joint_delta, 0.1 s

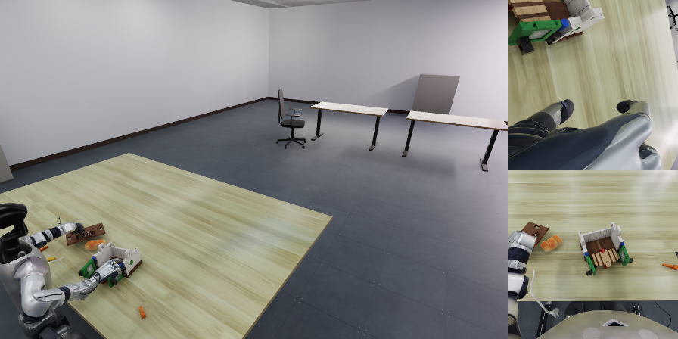R joints 57 -85 -14 -43 -5 23 -54, 242 -251 215, 72 29 -63, 69 -20 70, 41, tips -2 69 136, 0 124 134, -12 81 87, -26 81 86, -39 85 77. L joints -39 38 -16 39 17 55 -5, 370 350 72, 38 -20 -90, 40 92 -3, 13, tips 3 81 132, 3 110 132, 12 82 88, 27 82 88, 40 85 79. Camera -206 -1270 1109, 76 50 -41, 55 -84 0

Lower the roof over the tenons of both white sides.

R500500500500500500500504t500501500i500499500m500500500r500500500 L499539457350519610432487m500500500r500500500l500500500
